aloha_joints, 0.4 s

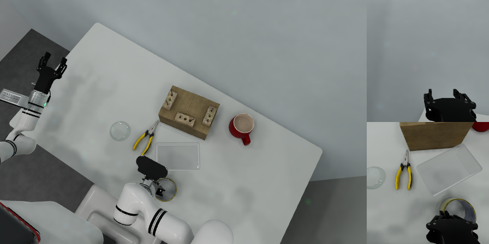R joints 47 97 -157 -108 36 78 95, 243 -122 52, 20 1 -98, 4 -100 0, 6. L joints -16 -119 32 8 -142 -75 161, 453 421 176, 98 16 14, 16 -99 5, 62. Camera 258 -222 986, 25 13 -96, 49 -87 1
[-0.288, -2.085, 0.564, 0.135, -2.478, -1.304, 2.815, 1.00, 0.827, 1.693, -2.747, -1.887, 0.631, 1.370, 1.660, 0.09]

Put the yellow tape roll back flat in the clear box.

[-0.288, -2.085, 0.564, 0.135, -2.478, -1.304, 2.815, 1.00, 0.958, 1.588, -2.564, -2.080, 0.842, 1.552, 1.696, 0.00]
